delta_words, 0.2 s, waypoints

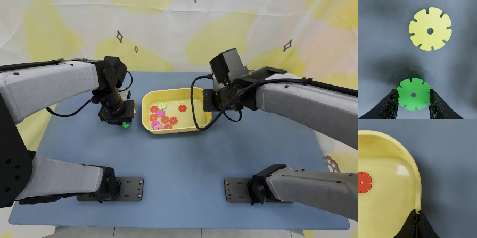R 102 474 290, -19 90 39, 98 16 10, 3. L -204 510 237, -2 100 -4, 99 3 11, 31. Camera 538, -1 90 44, 100 2 0

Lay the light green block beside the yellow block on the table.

R right 0 tipaway 0 close 3 L right 4 down 9 away 7 tipaway 2 cw 1 tipright 1 close 3
